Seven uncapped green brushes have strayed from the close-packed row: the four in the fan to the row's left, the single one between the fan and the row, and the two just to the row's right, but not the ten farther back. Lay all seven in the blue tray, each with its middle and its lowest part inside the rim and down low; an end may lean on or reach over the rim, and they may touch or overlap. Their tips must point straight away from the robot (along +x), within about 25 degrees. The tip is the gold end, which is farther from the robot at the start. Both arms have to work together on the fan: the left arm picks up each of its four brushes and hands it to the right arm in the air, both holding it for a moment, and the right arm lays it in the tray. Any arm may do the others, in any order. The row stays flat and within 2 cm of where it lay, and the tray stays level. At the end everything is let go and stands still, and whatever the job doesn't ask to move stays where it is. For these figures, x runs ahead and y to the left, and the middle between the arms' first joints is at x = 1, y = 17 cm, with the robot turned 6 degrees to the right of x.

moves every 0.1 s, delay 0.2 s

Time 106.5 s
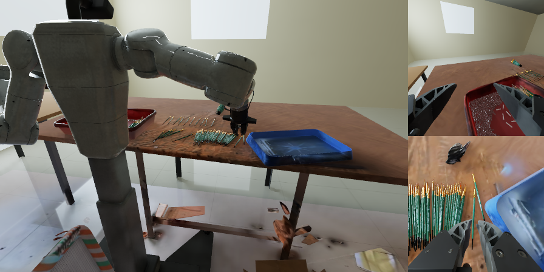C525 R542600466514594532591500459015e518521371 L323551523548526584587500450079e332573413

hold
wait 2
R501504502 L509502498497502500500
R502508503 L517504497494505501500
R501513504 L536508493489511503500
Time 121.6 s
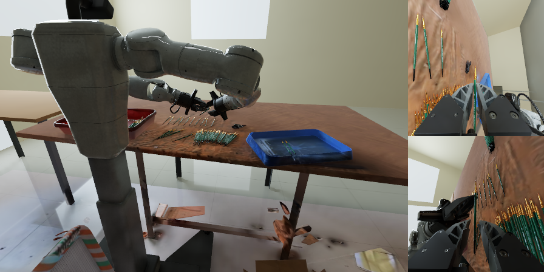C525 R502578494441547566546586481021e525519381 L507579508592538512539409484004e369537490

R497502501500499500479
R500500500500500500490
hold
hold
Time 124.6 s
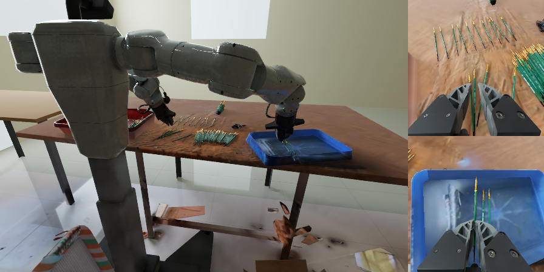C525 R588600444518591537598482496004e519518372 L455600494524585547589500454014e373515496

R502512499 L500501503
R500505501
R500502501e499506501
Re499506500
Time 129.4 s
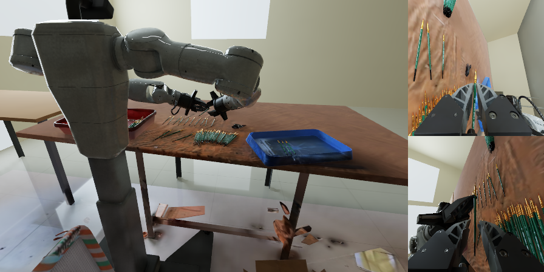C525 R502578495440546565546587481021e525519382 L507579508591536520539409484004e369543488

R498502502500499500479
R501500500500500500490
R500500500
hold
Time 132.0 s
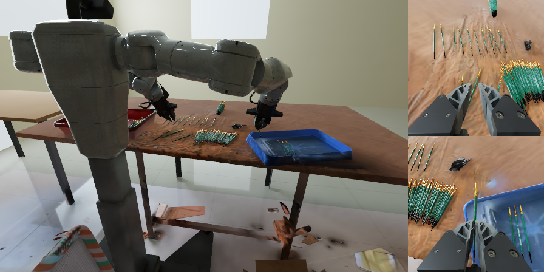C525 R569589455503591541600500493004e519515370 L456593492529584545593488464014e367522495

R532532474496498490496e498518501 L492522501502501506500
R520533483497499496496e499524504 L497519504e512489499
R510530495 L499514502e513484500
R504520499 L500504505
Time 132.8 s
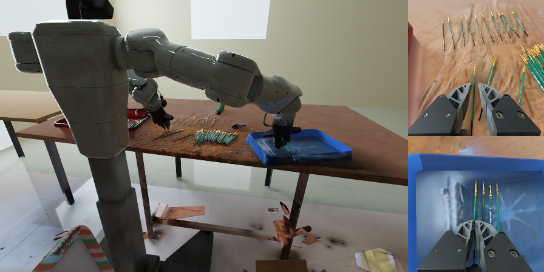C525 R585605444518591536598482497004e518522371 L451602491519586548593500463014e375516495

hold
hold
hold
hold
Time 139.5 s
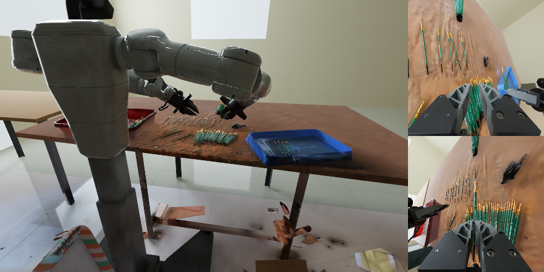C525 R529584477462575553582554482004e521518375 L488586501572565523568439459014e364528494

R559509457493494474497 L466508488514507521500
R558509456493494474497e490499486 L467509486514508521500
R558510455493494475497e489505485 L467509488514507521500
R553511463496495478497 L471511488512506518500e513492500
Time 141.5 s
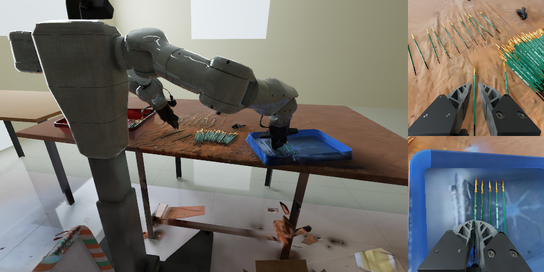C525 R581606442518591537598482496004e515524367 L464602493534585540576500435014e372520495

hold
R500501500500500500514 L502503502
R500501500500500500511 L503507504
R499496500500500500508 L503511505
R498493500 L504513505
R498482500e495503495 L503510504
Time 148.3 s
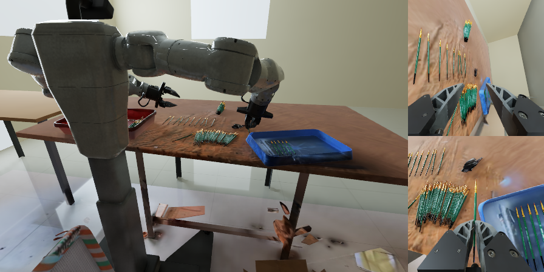C525 R558589455498591541599506490004e516514366 L460569518591536520540409484047e327542478

R537524470496497485497e493511494 L470493507
R527531475497498491497e495520498 L480495504
R515529489500499497497 L492497500
R509527494 L498499500
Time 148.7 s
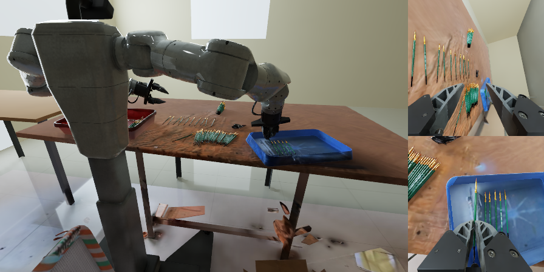C525 R574598443517591537598483496004e513517363 L448567521591536520539409485047e317539473

R504518498e498518503
R501510500e496519501
R500503504
R500500502
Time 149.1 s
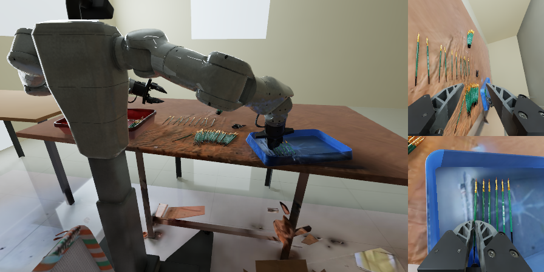C525 R576605441518591536598483496004e513522364 L447567521591536520540409485047e316538473

hold
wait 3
R500500500500500500514
R500500500500500500511
R499494501500500500508
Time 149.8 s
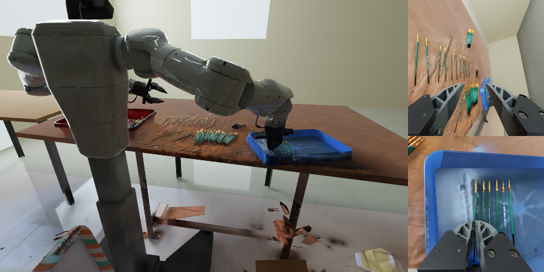C525 R576606441517591537598483496006e512524364 L447567521591536520539409484047e316538473

R497488501
R493477503e493504494
R489470504500501500500e491505492
R476468514502505500500
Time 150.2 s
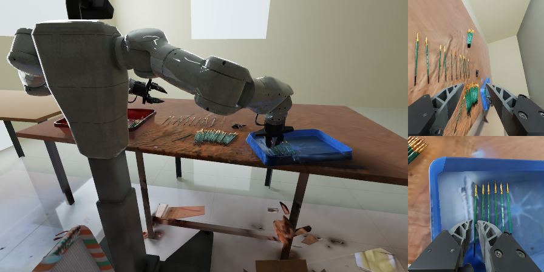C525 R575601441517592535599483496014e511524363 L447567521591536520539409484047e316538473

R465472517501507501500
R449483523501509502500
R442491526501511502500
R433497530502511504500
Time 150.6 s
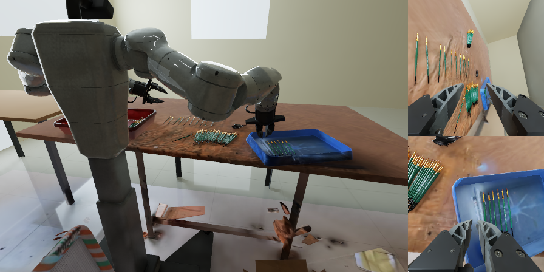C525 R562591446520592533597485484014e508525360 L447567521591536520539409484047e316538473

R427502522497515504500e518455505
R412504524495517506500e519479513
R401505525494519507500e525492523
R390506525494521509500e533497536
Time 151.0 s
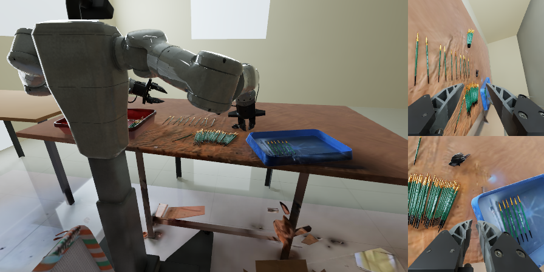C525 R546588457522590537595488472014e510520361 L447567521591536520539409484047e316538473

R382507523492522510500e543498553
R377507519490523510500e552494575
R377507513488523510500e558482604
R385507507487520509500e553465628
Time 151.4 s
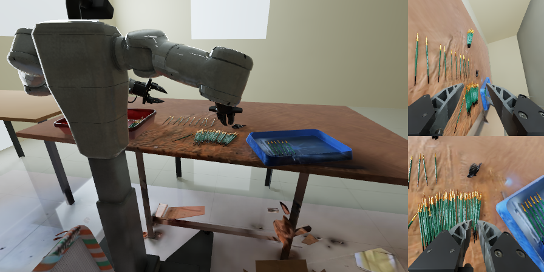C525 R521588471523590538588497453014e519517375 L447567521591536520539409484047e316538473

R401506507489517505500e534449640
R422513508493512503500e512452629
R443516510496509500500e493458613
R473520510498504498500e486474573
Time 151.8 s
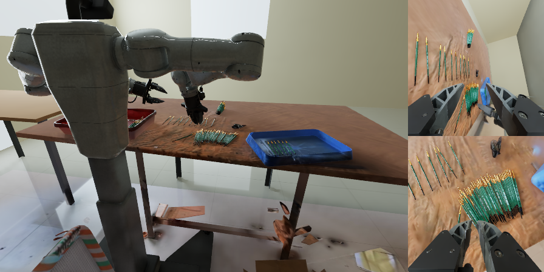C525 R485591476519596523574502432014e530508409 L447567521591536520539409484047e316538473

R489524506
R499521499
R501515498
R501508498e497495507
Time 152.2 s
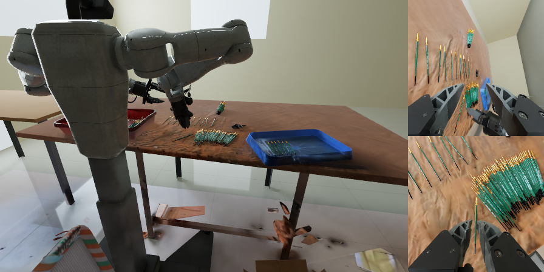C525 R477598480521595521572500430014e527499434 L447567521591536520539409484047e316538473

R501504498e497494505
hold
hold
hold
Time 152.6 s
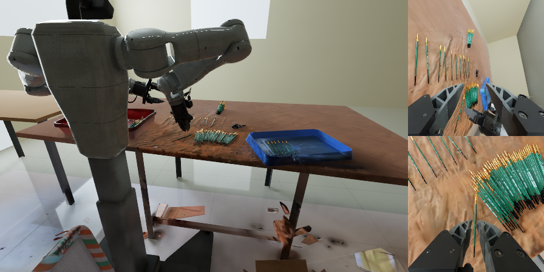C525 R478600479521596521572500430014e526499436 L447567521591536520539409484047e316538473

hold
R501505501
R502509502
R504514501
R505516501
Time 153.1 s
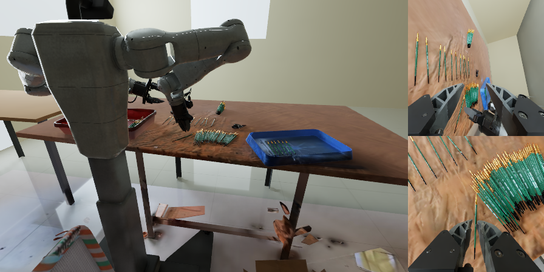C525 R478602480521596521571500430014e526499437 L447567521591536520539409484047e316538473

R504513500e496496509
R503509499e496494509
R503505501
R502504501
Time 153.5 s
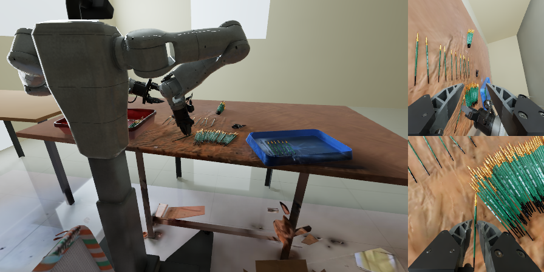C525 R479607480521596521571500430014e525499440 L447567521591536520539409484047e316538473

R501503500500500500486
R500502498500500500486
R501502497499500500495e498495503
R501502497e497494504
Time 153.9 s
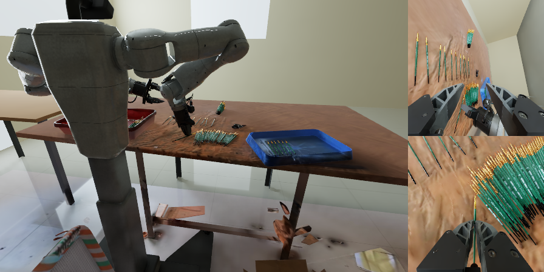C525 R480607481521595522571500430004e525498441 L447567521591536520539409484047e316538473

R503496496
R504490496
R513480494500499500497
R521474492501497499497
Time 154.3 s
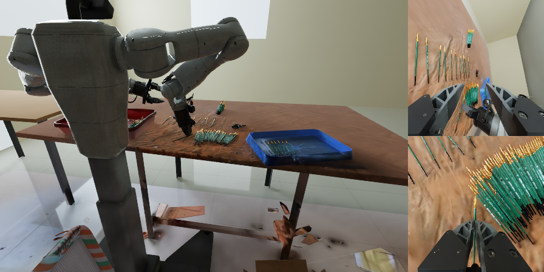C525 R481606480521596521571499430004e526497436 L447567521591536520539409484047e316538473

R536475487501494498497
R547477484502490497497
R555484481502489498497
R562488480504486498497e454595375
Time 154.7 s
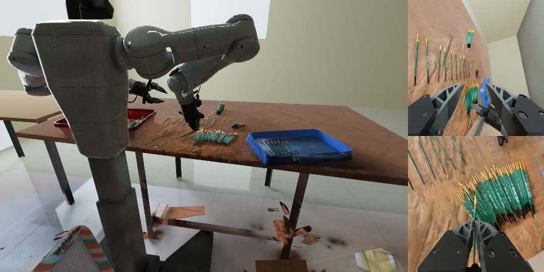C525 R495597475524595521578494438004e528505412 L447567521591536520539409484047e316538473

R581490472504485495497e444555393
R594494460501486492497e445525412
R594496454497486492497e463488438
R585497457496488494497e484459464
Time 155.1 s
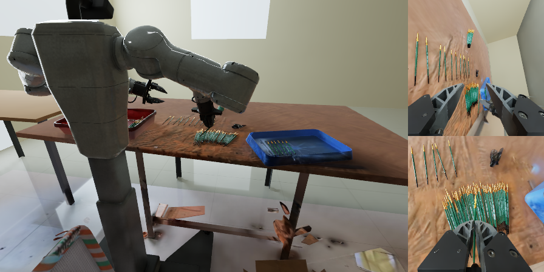C525 R517592471520592534591495460004e520526377 L447567521591536520539409484047e316538473

R580497461494485495497e498451483
R583498459491482495497e504451493
R585502459490481495497e508460502
R586507459489481496497e511473509
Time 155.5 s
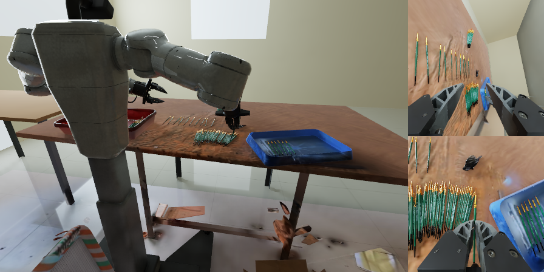C525 R542591462520591535596489474004e514519365 L447567521591536520539409484047e316538473

R574519461489485497497e513485514
R561528466491489498497e513496516
R534530479495497499497
R513528494
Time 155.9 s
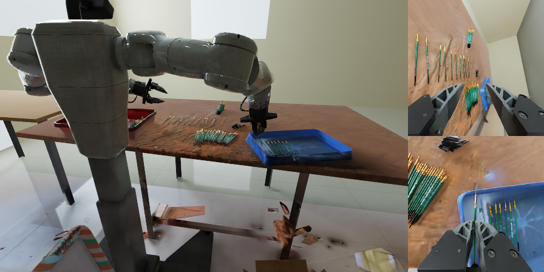C525 R569597450518594530598482496004e518513368 L447566521591536520539409484047e316538473

R505519498
R502511498e497517499
R501504500e496516497
R500501503
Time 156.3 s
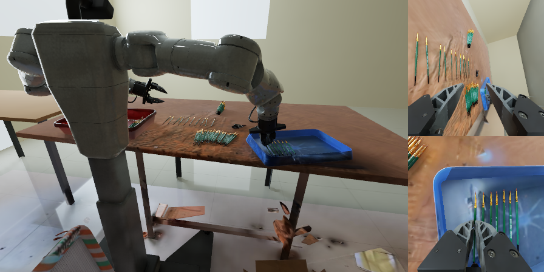C525 R572606448518594528598482497004e520515371 L447566521591536520539409484047e316538473

hold
hold
hold
hold
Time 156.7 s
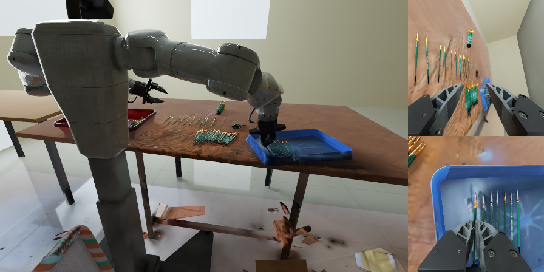C525 R572606449518594529598482496004e519518371 L447566521591536520539409484047e316538473

R500500499500501500514
R500500499500501500511
R498491500500500500508
R495483500e493509493
R497463497e489507487
R496447498
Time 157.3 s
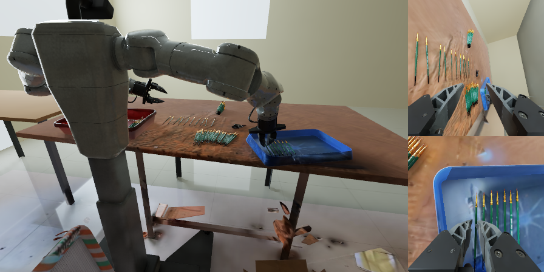C525 R571603448518595527598482497014e518517369 L447566521591536520539409484047e316538473

R502442488502500499534
R505446476501500499534
R507461477500501498521e488498487
R506474484e491507492
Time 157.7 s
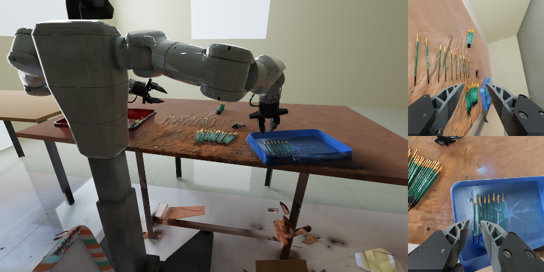C525 R570582443516594529599484496043e514517364 L447566521591536520539409484047e316538473

R502486497
R502493500
R500497501
R500498501
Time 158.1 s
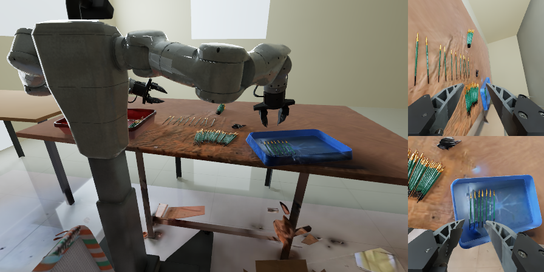C525 R572576439518594528598483496047e511516361 L447566521591536520539409484047e316538473

hold
hold
hold
hold
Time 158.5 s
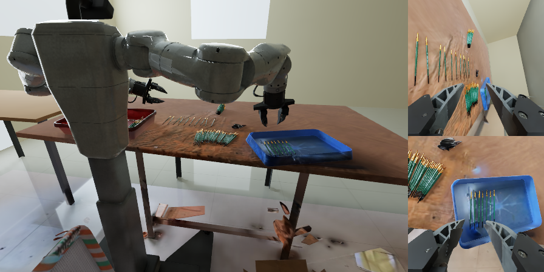C525 R571576439518594529598482496047e511516361 L447566521591536520539409484047e316538473

hold
hold
hold
hold
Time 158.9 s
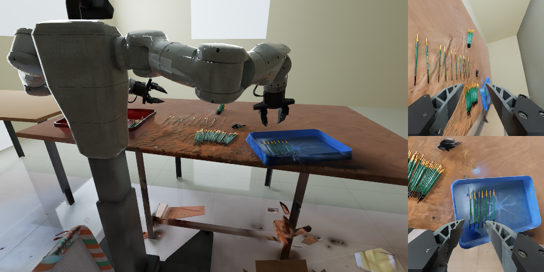C525 R572576439518594529598482496047e511516361 L447566521591536520539409484047e316538473

hold
hold
hold
hold
